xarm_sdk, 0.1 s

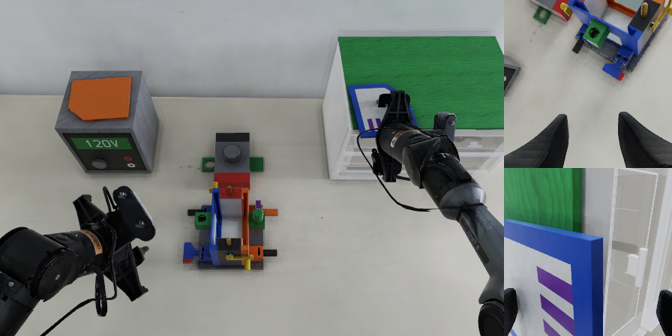R 475 -246 220, 74 2 -68, -68 -1 -74, 99. L 227 192 256, 44 -19 -87, -78 -57 -27, 36. Camera 4 4 865, 51 0 -86, 1 -100 0
right.set_servo_cartesian([474.6, -245.6, 219.6, -132.7, 0.5, -88.9])
right.set_gripper_position(850)
left.set_servo_cartesian([226.9, 192.2, 255.9, -162.9, -23.8, -60.7])
left.set_gripper_position(307)

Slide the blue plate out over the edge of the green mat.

right.set_servo_cartesian([470.0, -247.3, 209.6, -132.8, 0.5, -88.9])
right.set_gripper_position(847)
left.set_servo_cartesian([227.0, 192.2, 256.0, -162.9, -23.8, -60.7])
left.set_gripper_position(309)
